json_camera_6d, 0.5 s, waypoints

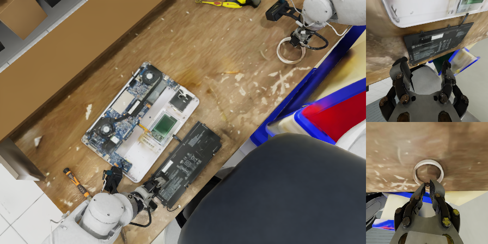R 366 -257 1017, 0 20 98, 71 -69 14, 10. L -73 199 920, 46 -9 88, 48 -81 -34, 79. Camera 1002, 0 -21 -98
{"right": {"position": [0.366, -0.257, 1.017], "rotation": [-0.707, -0.692, 0.144, 0.707, -0.693, 0.143], "gripper": 0.010}, "left": {"position": [-0.073, 0.199, 0.920], "rotation": [-0.746, -0.578, 0.331, 0.479, -0.811, -0.336], "gripper": 0.079}}

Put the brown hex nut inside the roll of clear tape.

{"right": {"position": [0.366, -0.254, 1.029], "rotation": [-0.706, -0.693, 0.142, 0.708, -0.691, 0.145], "gripper": 0.000}, "left": {"position": [-0.073, 0.199, 0.920], "rotation": [-0.746, -0.578, 0.330, 0.480, -0.811, -0.336], "gripper": 0.080}}
